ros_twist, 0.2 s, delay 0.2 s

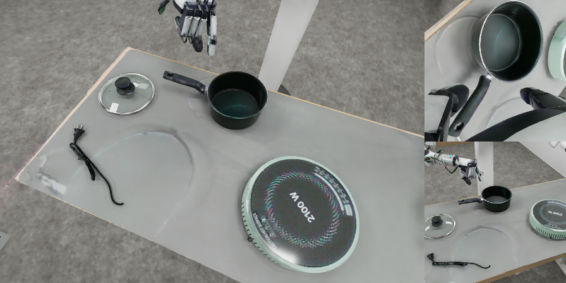R 311 -31 182, 40 29 -87, 76 43 49, 68, tips 1 22 159, -1 115 166, -13 67 90, -30 69 81, -48 69 74. Camera 802 -5 559, -46 1 -89, -2 100 2

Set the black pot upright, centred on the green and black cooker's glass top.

twist: {linear: {x: -0.006, y: 0.050, z: -0.056}, angular: {x: -0.09, y: 0.05, z: 0.10}}
gripper: {position: 0.064}
thumb: {thumb_x: 0.000, thumb_y: 0.000, thumb_z: 0.000}
index: {index_x: 0.000, index_y: 0.000, index_z: 0.000}
middle: {middle_x: 0.000, middle_y: 0.000, middle_z: 0.000}
ring: {ring_x: 0.000, ring_y: 0.000, ring_z: 0.000}
little: {little_x: 0.000, little_y: 0.000, little_z: 0.000}
